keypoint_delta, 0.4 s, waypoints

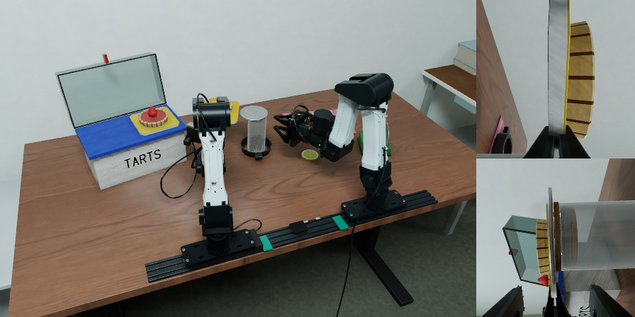R 137 768 1204, -77 2 64, 1 100 -2, 42. L -71 764 1202, 7 -3 100, 0 -100 -3, 8. Camera 922, 0 61 79, 100 0 0

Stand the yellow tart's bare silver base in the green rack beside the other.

R440493459594494565590485569 L464419474471492500470477501
